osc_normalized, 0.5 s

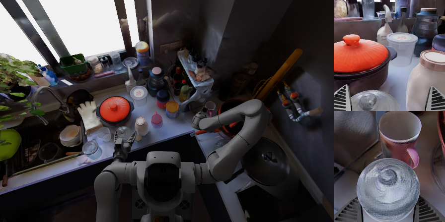R 468 -278 99, 47 -23 -85, -44 -90 0, 82. L 337 259 155, 92 -1 -39, 0 -100 1, 119. Camera -156 4 1301, 50 -2 -86, 0 -100 2

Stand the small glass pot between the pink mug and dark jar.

[0.026, -0.028, 0.259, -0.002, 0.008, -0.025, -0.25, 0.000, 0.000, 0.000, 0.000, 0.000, 0.000, -0.99]
